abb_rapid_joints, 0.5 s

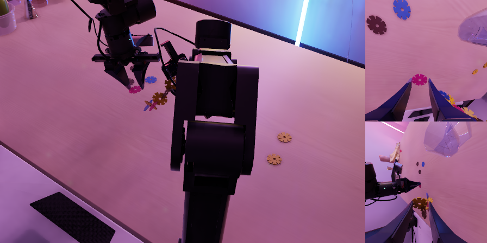R joints 33 87 61 -13 -22 53, 320 -13 159, 35 72 -60, -2 -64 -77, 31. L joints -21 107 85 -58 9 -39, 342 127 78, 6 -21 -98, 28 -93 22, 31. Camera -268 -476 707, 60 45 -66, 60 -80 0
T_ROB_R: MoveAbsJ [33.3,86.6,60.7,-13.5,-22.4,53.1], vmax, fine, tool0;
T_ROB_R: g_MoveTo 31.5;
T_ROB_L: MoveAbsJ [-21.3,106.9,84.7,-58.2,9.1,-39.4], vmax, fine, tool0;
T_ROB_L: g_MoveTo 31.3;

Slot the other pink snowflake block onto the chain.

T_ROB_R: g_MoveTo 0.3;
T_ROB_L: MoveAbsJ [-22.1,97.5,80.1,-43.9,23.3,-54.2], vmax, fine, tool0;
T_ROB_L: g_MoveTo 0.0;
